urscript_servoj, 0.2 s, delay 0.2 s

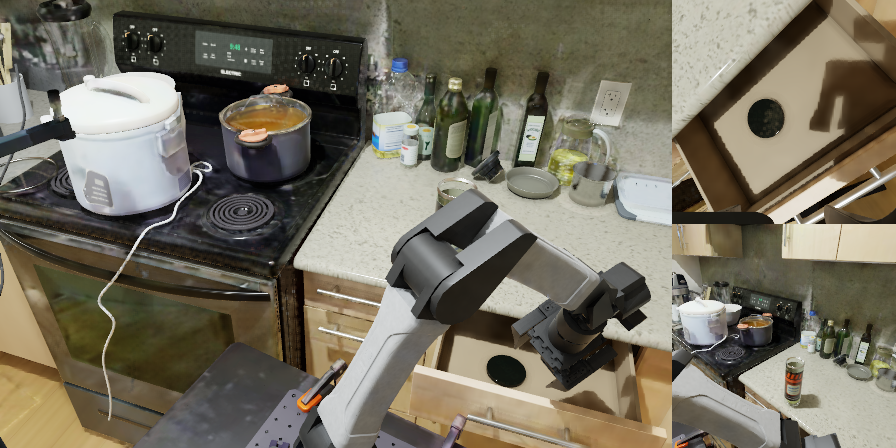R joints -37 117 79 -32 -21 -2, 364 -198 484, 47 10 -88, -44 -84 -33, 73. Camera -316 -201 1189, 71 40 -58, 49 -87 0
servoj([-0.6435, 2.0451, 1.3862, -0.5599, -0.3683, -0.0315])
rq_move(4)

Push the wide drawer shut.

servoj([-0.8417, 1.9946, 1.2336, -0.5854, -0.3839, 0.4841])
rq_move(0)
